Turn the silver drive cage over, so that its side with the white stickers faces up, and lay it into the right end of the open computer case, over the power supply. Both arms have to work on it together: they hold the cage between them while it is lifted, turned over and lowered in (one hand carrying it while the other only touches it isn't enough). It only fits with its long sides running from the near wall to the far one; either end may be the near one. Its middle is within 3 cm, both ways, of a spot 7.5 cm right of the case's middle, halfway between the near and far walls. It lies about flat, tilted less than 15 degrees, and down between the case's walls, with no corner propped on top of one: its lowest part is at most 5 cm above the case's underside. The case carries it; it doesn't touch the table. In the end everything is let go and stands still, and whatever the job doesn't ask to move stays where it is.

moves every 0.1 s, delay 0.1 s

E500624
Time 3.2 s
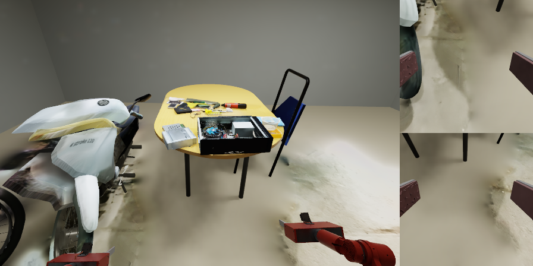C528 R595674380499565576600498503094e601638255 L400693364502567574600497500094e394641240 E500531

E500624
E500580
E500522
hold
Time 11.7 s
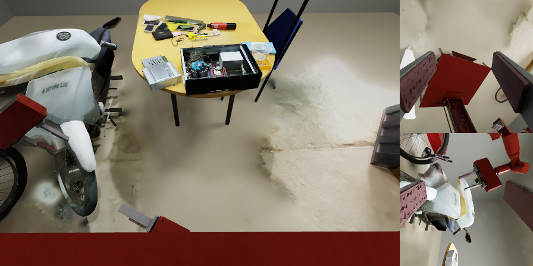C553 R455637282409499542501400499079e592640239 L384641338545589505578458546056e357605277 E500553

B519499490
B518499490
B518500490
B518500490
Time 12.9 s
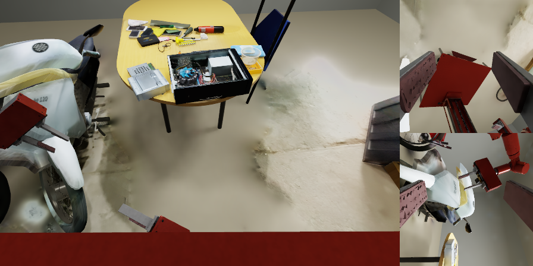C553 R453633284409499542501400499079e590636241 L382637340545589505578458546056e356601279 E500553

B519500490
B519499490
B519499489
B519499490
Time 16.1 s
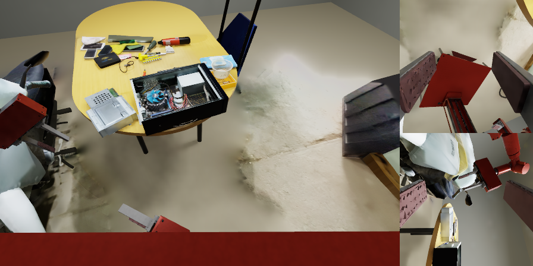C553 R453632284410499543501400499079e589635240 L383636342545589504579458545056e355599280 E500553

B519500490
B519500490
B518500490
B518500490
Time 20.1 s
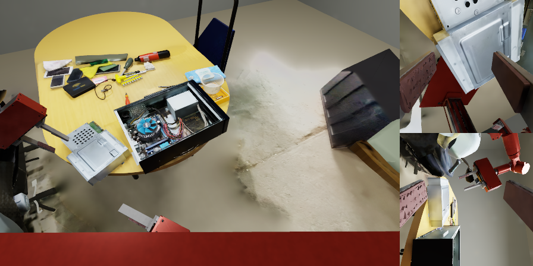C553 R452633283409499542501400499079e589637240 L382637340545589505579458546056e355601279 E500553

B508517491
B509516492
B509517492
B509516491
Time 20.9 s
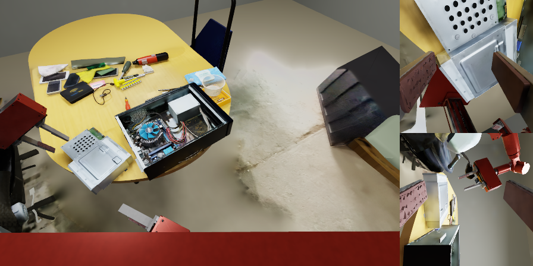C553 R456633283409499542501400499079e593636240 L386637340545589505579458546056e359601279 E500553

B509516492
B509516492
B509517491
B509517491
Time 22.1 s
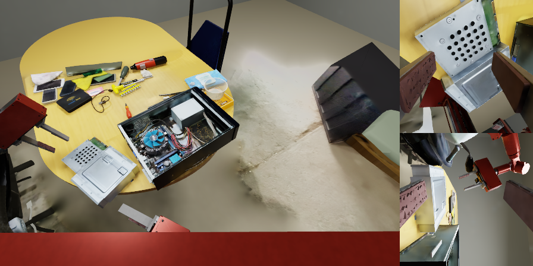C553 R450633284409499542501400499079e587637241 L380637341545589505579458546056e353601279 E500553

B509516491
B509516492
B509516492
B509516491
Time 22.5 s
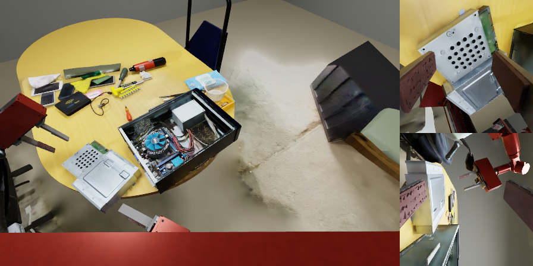C552 R451630287410499543501400499079e588633243 L381634344545589504579458545056e354598283 E500553

B509517491
B509517491
B509516491
B509516492
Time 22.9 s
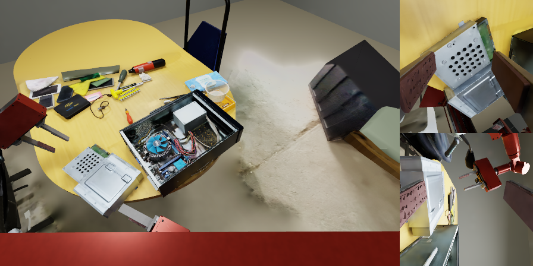C552 R453632285409499542501400499079e590635242 L382636341545589505578458546056e356600280 E500553

B506512494
B503508496
hold
hold
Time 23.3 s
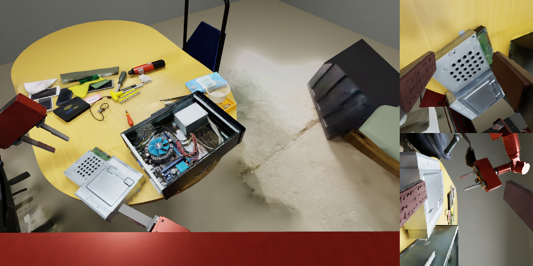C553 R453637287410499543501400499079e590641243 L383641344545589504579458545056e355605283 E500553

hold
hold
R499507501 L500508500501500499477
R498515502499500499500 L501516499501500499477
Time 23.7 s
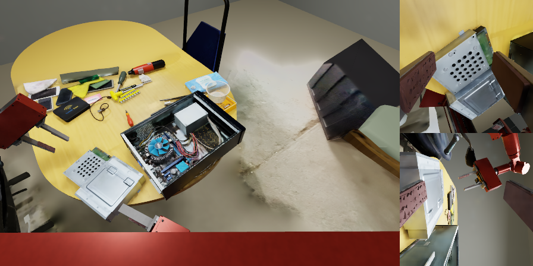C553 R453638287409499543501400499079e589641242 L383642344545589505579458545050e356606282 E500553

R497526503 L501527498500500500463
R496533505 L502534499500500500470
R497529502 L501530499500499500480
R499522500 L501524499499500500493
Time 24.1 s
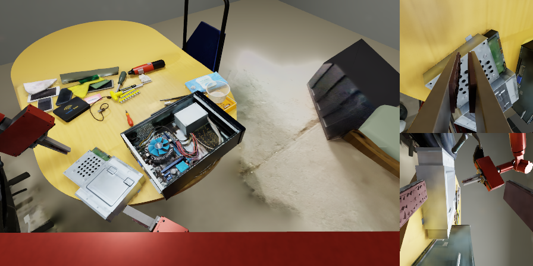C553 R452650289410500543499400500079e586640236 L384653344546589505578457545003e357610279 E500553

R500516499e492498491 L500518500
R500514499 L500514500
R499512500 L500513500
R499512500 L500513499
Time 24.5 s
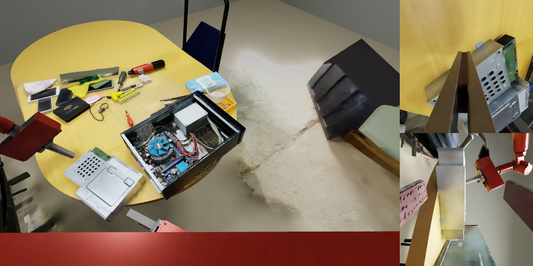C553 R452657289410500543499400499079e582640231 L384660344546589505578457545000e358612277 E500553

R500512500 L501513499
R500512500 L501513500
R499507501 L504507498
R497501503 L508502495
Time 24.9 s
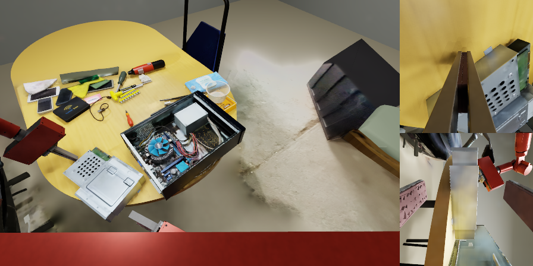C553 R452662289410500543499400500079e579639230 L384666344546589505578457545000e359614276 E500553

R497499503 L510500496
R497499503 L511500498
R496500504 L513499502
R496500505 L515500505
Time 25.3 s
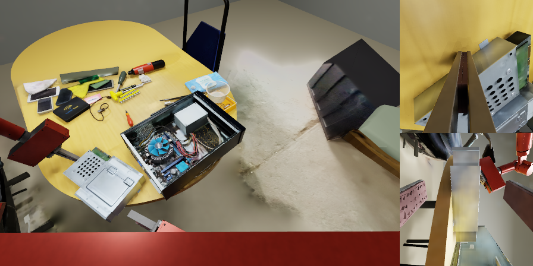C553 R450662290410500543500400500079e578639231 L388666342546589505578457546000e361616275 E500553

R496499505 L517500505
R495499506 L519499505
R494499506 L520499505
R495499505 L520499504
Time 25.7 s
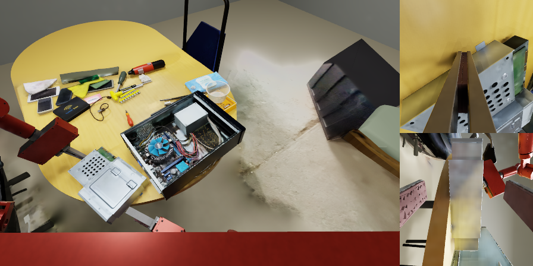C553 R448662292410501543499400500079e576638233 L395666345545589505578458546000e365617277 E500553

R495499505 L520500502
R495500506 L520500500
R495499506 L518499494
R495499506 L517500489
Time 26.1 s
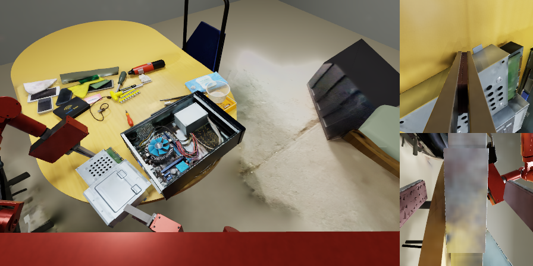C553 R446662295410501543499400500079e573638235 L403666345545589505578458546000e368619278 E500553

R496499504 L512501489
R497499503 L508500491
R498500502 L504500495
L502500498
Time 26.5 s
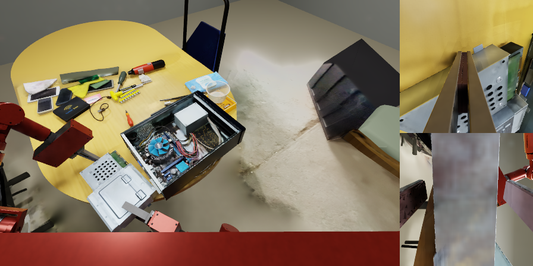C553 R445662296410500543499400500079e571637236 L407666342545589505578458546000e370622276 E500553

hold
hold
hold
R500499500500499500460
R500499500500499500460
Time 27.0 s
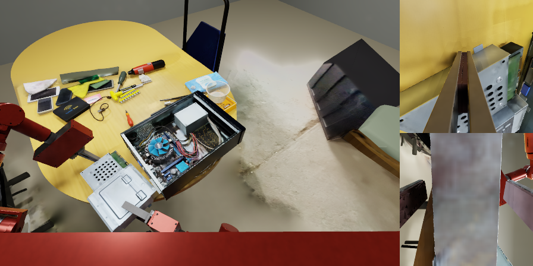C553 R445662297410500543500400500071e571637236 L408666341545589505578458546000e370622276 E500553

R500500500500500500460
R500500499500500500460
R500499500501500500460
R500499500500500500460
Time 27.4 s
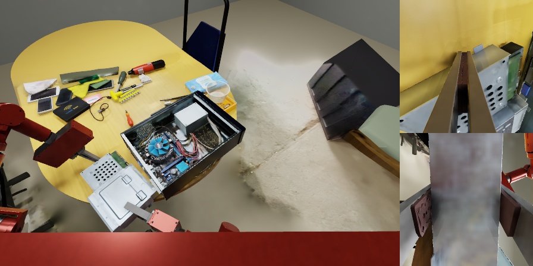C553 R445662297410500543499400500046e571637237 L408666341545589505578458546000e370622276 E500553

hold
hold
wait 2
R499500501 L501500499
R498500502 L502500498
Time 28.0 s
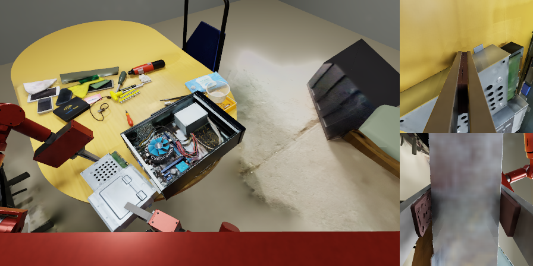C553 R445662297409500543499400500046e571637237 L408666341545589505578458546000e370622275 E500553

R498499502 L503500497
R498499502 L504499497
R498500502 L504499497
R498500502 L505500496
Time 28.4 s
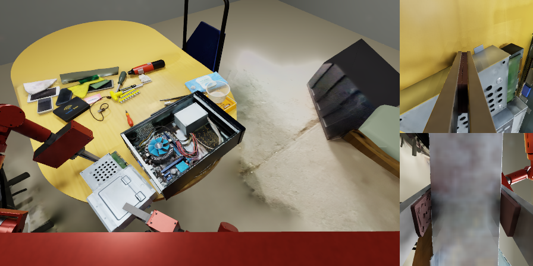C553 R444662296409500542500400500046e571637237 L407666341544590506578458546000e371623275 E500553

L505500496
L504500497
L504499497
L504499497
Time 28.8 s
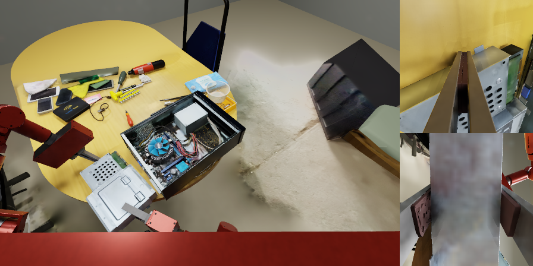C553 R443662296409500541500400499046e570637238 L407666341543590507578459547000e371623275 E500553

L504500497
L504500497
L503500497
L503499497
R500494500 L504495496
R499488500 L503492496
R498486500 L502491496
R498485500 L502491495
R499490500 L502494496
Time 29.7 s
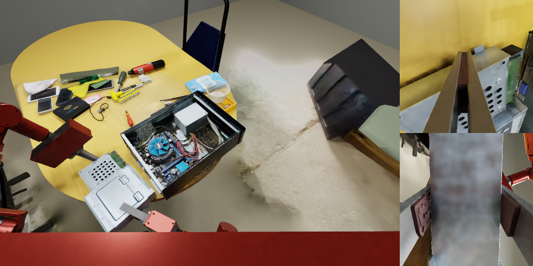C553 R443660296409501542498400500046e572637238 L407663341543590507578459547000e370622275 E500553

R498488500 L502494495
R497484499 L501491494
R498482499 L501487495
R498482500 L501485495
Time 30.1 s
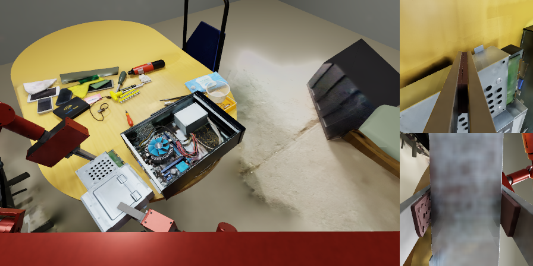C553 R442655295409502542498400502046e574638240 L407660340544590507578458547000e370622275 E500553

R499480501 L501483496500501498500
R499479501501500499490 L502483497
R500479502 L503484497
R500479502500500499490 L503484497499501498500
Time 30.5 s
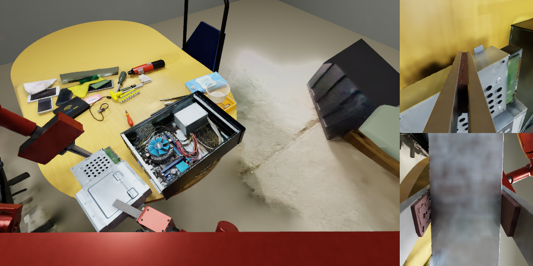C553 R442648295409503542498400503046e577639246 L406653339545589508577457548000e369620277 E500553

R500479502500500498490 L503484498498501497500
R500478502 L503484498499501497500
R500479502500500499490 L503485498e504497507
R499480502500500498490 L503486497499501498500e505497507
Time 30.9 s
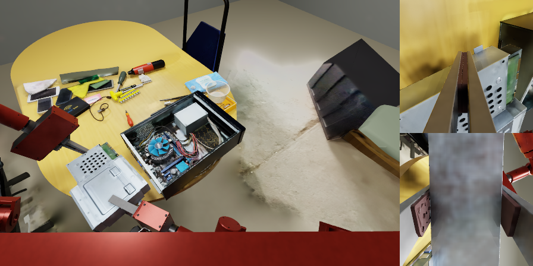C553 R442640295409506542496400505046e579638255 L406647339547588507576456549000e368618280 E500553

R499479502500500498490e497497507 L503485498499501497500
R499479502500500498490e496499501 L503485498499500497500
R500479502499500499490 L504485498499500497500
R501479502499500499490 L504485499499501497500
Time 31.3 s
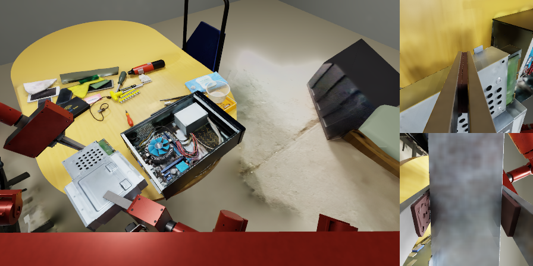C553 R442633295410510542493401507046e578636259 L406642339549587506574455550000e369617282 E500553

R501479504499500498490 L504485500499501497500
R501479505e493498501 L504486500499501497500
R501479505498500500490e493499495 L505486501500500496500
R502480505496501501490 L506486501500500496500
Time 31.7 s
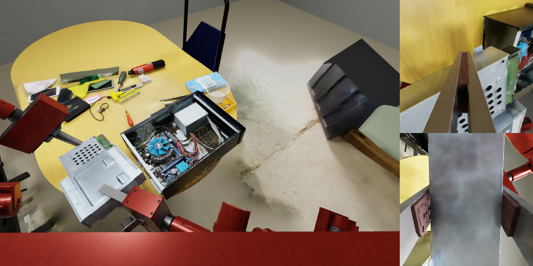C553 R442625296410513541490401510046e577635263 L407636340552585506571453552000e369614285 E500553

R502480506496501502490 L506487502
R502481507495501502490 L507487502500500497500
R504480509493501504490 L508487503500500497500
R505481509493502505490e496501493 L508488504500500497500
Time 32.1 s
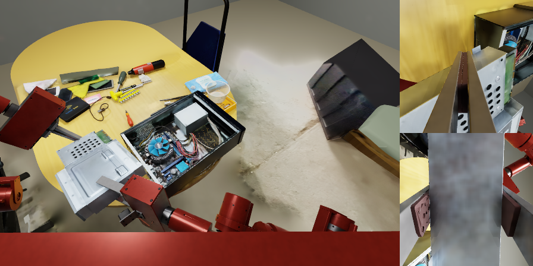C553 R443617298410514541493402518046e574634263 L408631341555583507569450553000e370613287 E500553

R506481511492502507490e496502489 L509487506501500497500
R508480513490502508490 L511487506502500497500e510498509
R508483513491503508490 L511489506502500498500e511499508
R508488511493503508490 L511492506502500499500
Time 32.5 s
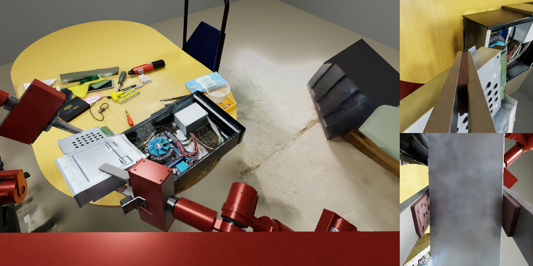C553 R445610302410511542504406533046e574635261 L411627344557581510566448554000e372611290 E500553

R508490510493502508490 L510493505502500499500
R506492508495502505490 L507494503
R506493508495502506490 L507496503502501499500
R509493510493503508490 L510497505503500498500
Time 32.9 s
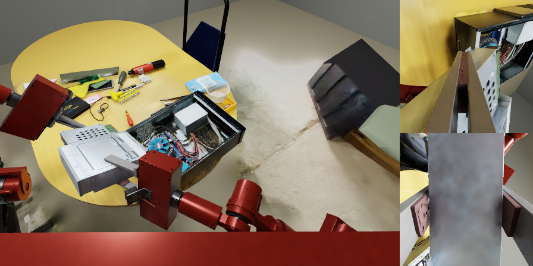C553 R448606305410507543514411543046e575636258 L413625347557581512565446554000e374611292 E500553

R509494510493503507490 L510497505
R509495509493502508490e506502497 L510498503501500499500
R510495509492503510490e507503495 L511498504502499499500
R509496508493503508490 L511498503
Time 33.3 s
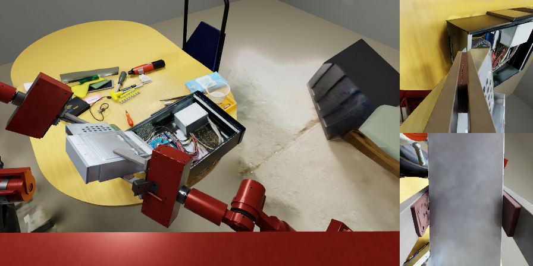C553 R452605309411502546526420553046e576637255 L417624350558580516563444554000e376612292 E500553

R510496508493503507490 L511499502502501499500
R512496509491503509490 L512499503
R510497508493502508490 L511499502502500499500
R509497508493503507490 L511498502
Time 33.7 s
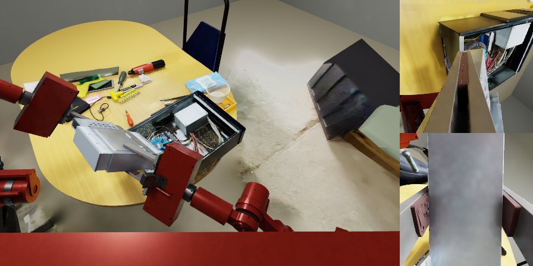C553 R456604312413497550538431562046e578638251 L420624352558579519562442553000e378613293 E500553

R512497509491503509490 L512499503
R511497508493503508490e504501493 L511499503501501499500e511502503
R516495518491505511490 L512498503e512502503
R514497513490504510490 L514497504
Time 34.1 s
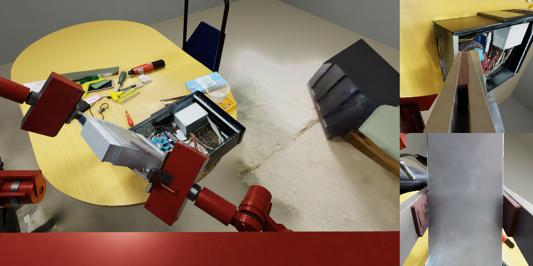C553 R459603315415494553547444568046e579639247 L424625353558579520561441553000e381614293 E500553

R511499509493503507490 L511498502
R511499508493503508490 L511498502
R512498509492503509490 L512499503501502499500
R511499508493503507490 L511499503
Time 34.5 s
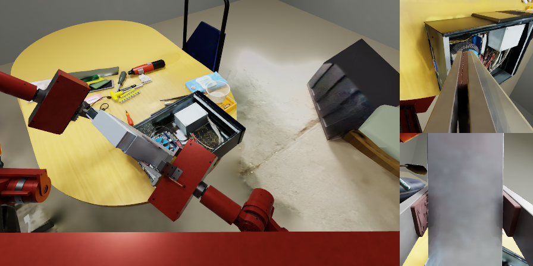C553 R464602318419490558556461573046e579639243 L427624355558579521561441553000e384613295 E500553

R511499508492503507490 L511499503
R512499508491503508490 L512498503
R510499508493503508490 L512497502
R510500508493503508490 L511498503500502499500
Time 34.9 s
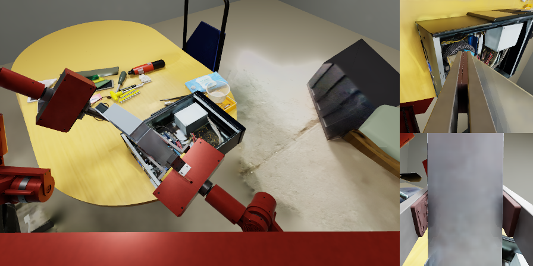C553 R469602322423489562563477574046e579639238 L431625357558579521561441553000e386613296 E500553

R512500508491503509490 L512498503
R511499507492503508490 L512498503
R511499507492503508490 L512498503
R513500508491503509490 L512499503500503499500
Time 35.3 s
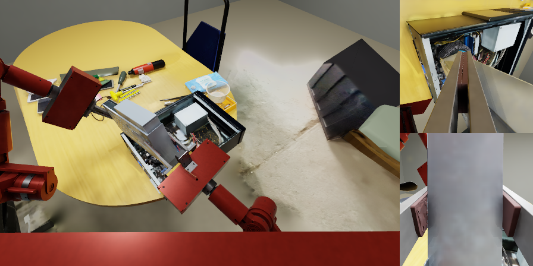C553 R473602325427488567568495574046e578639233 L434625360558579521561441552000e388612297 E500553

R511500507493502508490 L511499502e511498504
R511500507493503508490 L512498503e512498504
R513500509491504509490 L514497503
R510500507492503508490 L512497502
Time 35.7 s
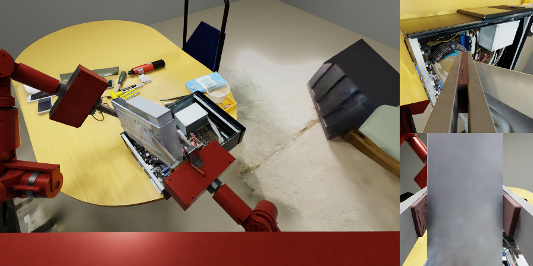C553 R478603328431488571570513570046e576638229 L438625361559578520562441552000e392611299 E500553

R510500507492503508490 L511498503
R512501508491503509490 L513498503
R510501507492502507490e496497494 L512498502
R510500506492503507490 L511498502500502499500
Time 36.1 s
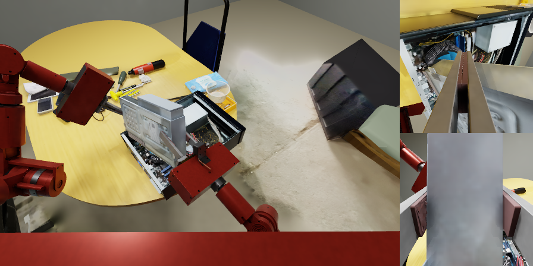C553 R482603331435489575570531565046e573636224 L441625363559579520562441552000e394611300 E500553

R512500507491504508490 L512498503500503499500
R510501506492503507490 L512498503
R510502506492502507490 L512499503499502498500
R511503507491503509490e492495493 L513500503
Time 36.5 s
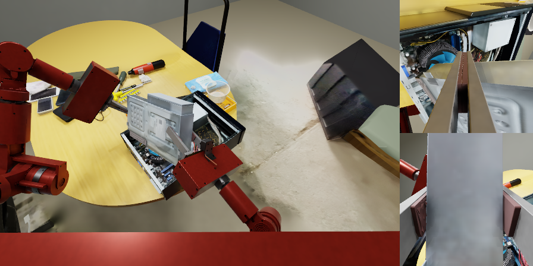C553 R487604334439492579568546557046e569634220 L445625365559578518563441551000e396609301 E500553

R509503507492503508490 L511499502
R509503506492503507490 L511500502
R510505506490503508490 L513501503499501499500
R508505506491502508490 L513501502
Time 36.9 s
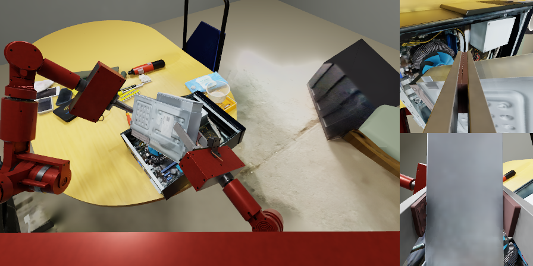C553 R491606337444496583564561547046e565631217 L448627367560578517562441552000e398609302 E500553

R507505505492502508490 L513501502499500499500
R509506506490503508490 L513502502498499499500
R508506505491503507490 L512502502
R508506505492503507490e497497499 L512502502498500499500
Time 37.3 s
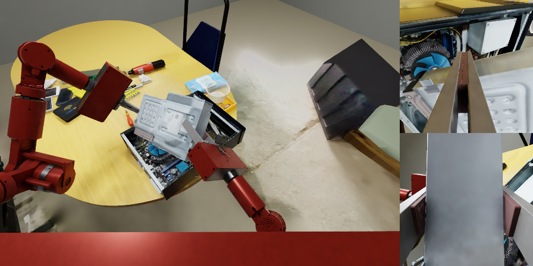C553 R496608340448500586558574535046e560628213 L452628369559579516561443554000e400608303 E500553

R509508505491503508490e497498500 L513503502498499499500
R508507505492503507490 L512502502499499499500
R507506504492502507490 L511502502498499499500
R506506503492502507490 L512502502498499499500
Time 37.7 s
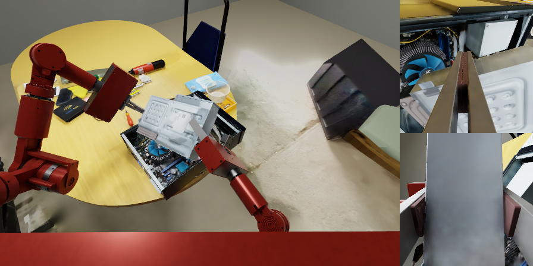C553 R500612342452506588551583522046e557626213 L455631370558580516560444558000e403608304 E500553

R506506503492502507490 L512501502498499499500
R504504502494502505490 L509500501
R503504502495502505490 L509500501499500499500
R503504502495501505490 L509500501499499500500
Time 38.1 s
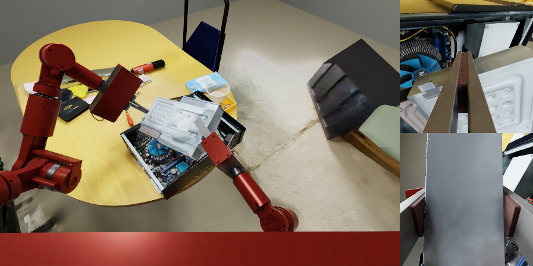C553 R503614344455511589545589512046e557626213 L458632372558580515558446561000e405607304 E500553

R504504502494501506490 L510500501
R503503502494501506490 L510500500499500499500e497498502
R502503502495501505490 L509500500e496497502
R500501500497501503490 L506498499
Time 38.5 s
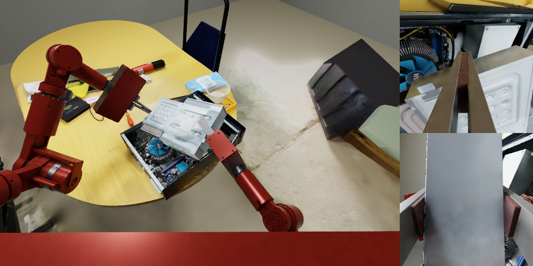C553 R506616345456514589539592505046e557626214 L460634373557581516557448563000e405607305 E500553

R500501500497501504490 L507498499499500499500
R501502500496501505490e504504504 L507499499
R501502500495501505490e505504505 L507499499
R501501501496501504490 L507499499499500499500
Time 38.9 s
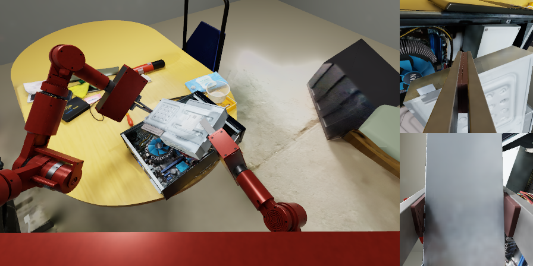C553 R507618345457517589535594499046e557627215 L461634373556581516557448564000e405606305 E500553

R501501501496501505490 L508499500
R501501500496501505490 L508499500e496497502
R500501500496501505490e506505505 L507499499499500499500e494497502
R500501500496502506490e507506506 L506499499
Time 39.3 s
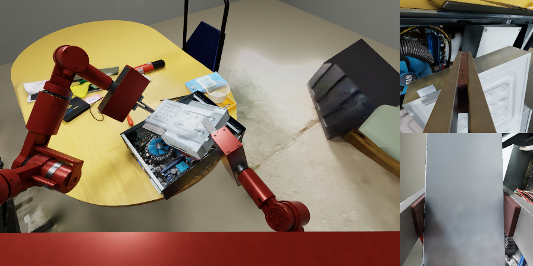C553 R508619346458519589531595494046e557627216 L462635374556582516556449566000e405606305 E500553

R501501500496502506490 L507498499
R500502500495501506490 L507498499499500499500
R500502500494501506490 L507499499
R500501500494502507490e504504506 L507499499
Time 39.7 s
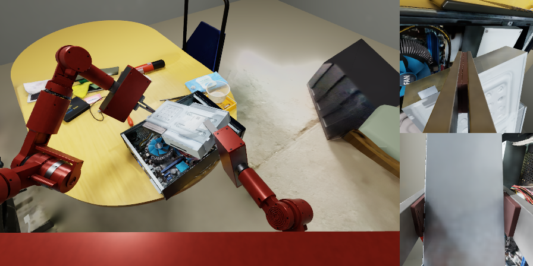C553 R509621346459522588525596487046e558628217 L463636374555582515555451567000e405605306 E500553

R499500500496502506490e510508508 L507498499
R498499500 L506498498
R498498499 L505497498
R498498499 L505497498e496498501
